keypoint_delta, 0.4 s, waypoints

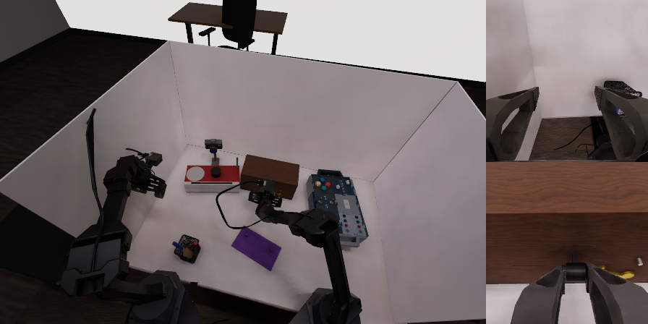R 146 901 553, 20 50 84, 97 0 -23, 18. L -329 731 422, 2 100 8, 96 0 -28, 69. Camera 987, 2 78 63, 100 -3 0

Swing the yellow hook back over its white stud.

R499499502483499504515500496 L500500500500500500500500500
